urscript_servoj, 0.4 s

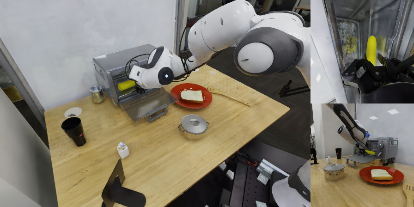R joints -7 45 -8 -81 -125 173 44, 827 -159 118, 78 -33 -53, -49 21 -85, 48. Camera 324 431 615, 39 -65 -65, -86 -51 0
servoj([-0.1207, 0.7806, -0.1425, -1.4194, -2.1886, 3.0242, 0.7763])
rq_move(117)

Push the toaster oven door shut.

servoj([-0.0784, 0.5745, -0.1268, -1.6969, -2.2692, 2.8712, 0.8927])
